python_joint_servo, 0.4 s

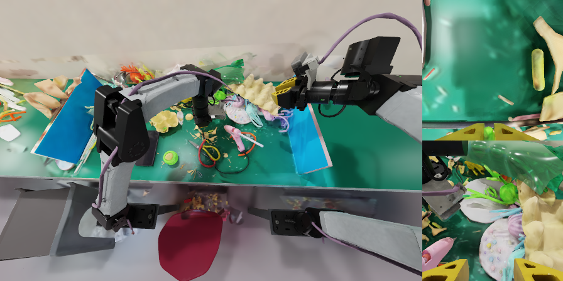R joints -1 86 68 -29 -48 -37, 380 -196 225, 47 74 -48, 84 -55 -1, 29. L joints -34 135 116 -72 0 40, 377 58 35, -1 2 -100, -96 -27 1, 5. Camera 57 -3 550, 42 3 -91, 4 -100 -2
right.servo_j([-0.026, 1.494, 1.186, -0.505, -0.845, -0.653])
right.gripper.move(0.029)
left.servo_j([-0.590, 2.364, 2.023, -1.252, -0.008, 0.704])
left.gripper.move(0.005)

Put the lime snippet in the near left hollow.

left.servo_j([-0.581, 2.343, 2.057, -1.304, -0.005, 0.708])
left.gripper.move(0.000)
